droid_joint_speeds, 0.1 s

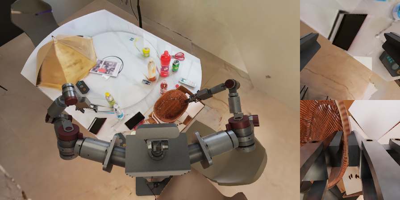R joints 127 -52 -88 -68 79 102 18, 405 -276 139, 3 68 -73, -6 -73 -68, 7. L joints 35 48 -65 -114 -80 129 -69, 320 453 218, 2 -3 -100, -1 -100 3, 82. Camera -197 25 1373, 46 -1 -89, -4 -100 -2

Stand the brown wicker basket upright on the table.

[0.50, -0.51, -0.18, -0.65, -0.44, 0.12, 0.99, 1.00, 0.00, 0.00, 0.00, 0.00, 0.00, 0.00, 0.00, 0.01]
